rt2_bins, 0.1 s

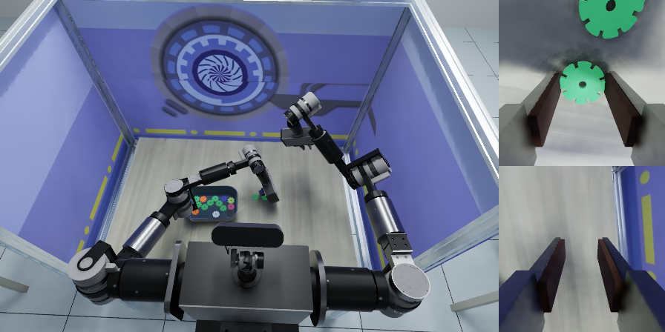R 593 -231 272, 27 -36 -89, -14 -93 33, 23. L 486 -108 21, 9 -29 -95, 96 30 0, 32. Camera -195 -14 1281, 56 2 -83, 4 -100 0

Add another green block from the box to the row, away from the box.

0 128 128 128 128 128 128 172 128 128 128 128 128 128 100
